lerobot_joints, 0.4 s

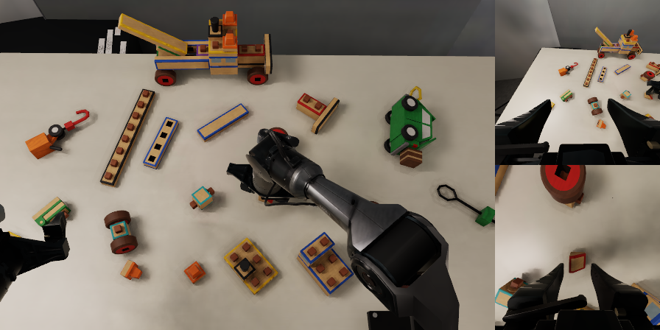R joints 40 121 -86 -5 57 62, 342 -44 45, 12 -3 -99, -34 -94 -1, 46. L joints 26 37 -44 -12 54 16, 197 327 264, 76 9 -65, 11 -99 0, 100. Camera 9 5 865, 43 -1 -90, 0 -100 1
{"right_j1.pos": 39.9, "right_j2.pos": 120.9, "right_j3.pos": -86.4, "right_j4.pos": -4.6, "right_j5.pos": 56.7, "right_j6.pos": 62.0, "right_grip.pos": 46, "left_j1.pos": 25.9, "left_j2.pos": 37.0, "left_j3.pos": -44.1, "left_j4.pos": -12.3, "left_j5.pos": 54.1, "left_j6.pos": 16.4, "left_grip.pos": 100}

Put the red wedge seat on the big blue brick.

{"right_j1.pos": 39.9, "right_j2.pos": 123.9, "right_j3.pos": -84.4, "right_j4.pos": -5.1, "right_j5.pos": 52.1, "right_j6.pos": 63.0, "right_grip.pos": 47, "left_j1.pos": 25.9, "left_j2.pos": 37.0, "left_j3.pos": -44.1, "left_j4.pos": -12.3, "left_j5.pos": 54.1, "left_j6.pos": 16.4, "left_grip.pos": 100}
